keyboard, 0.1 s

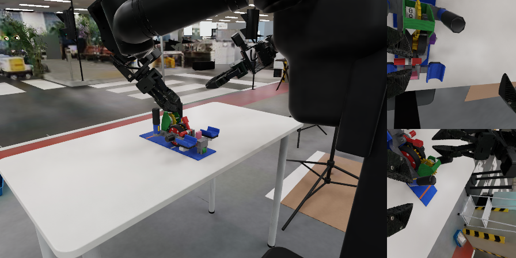R 60 194 1055, -86 51 -3, -4 0 100, 36. L -60 249 903, 67 74 5, 61 -52 -59, 21. Camera 403, 0 34 94, 100 0 0

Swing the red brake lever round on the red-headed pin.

L> a9 r21 s3
